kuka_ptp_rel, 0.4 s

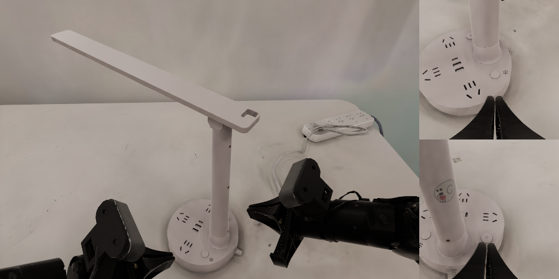R joints 0 88 -17 -66 -51 24, 246 -107 99, 44 75 -49, 86 -51 -2, 0. L joints -56 78 -9 0 -26 0, 167 46 88, 43 -69 -58, -84 -54 1, 0. Camera 0 -27 474, 77 1 -64, 0 -100 -1

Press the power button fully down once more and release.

R: PTP_REL {A1 9.29, A2 8.65, A3 -3.77, A4 13.53, A5 -0.23, A6 -7.62}
L: PTP_REL {A1 -0.41, A2 7.40, A3 -3.72, A4 0.28, A5 -3.84, A6 -0.25}
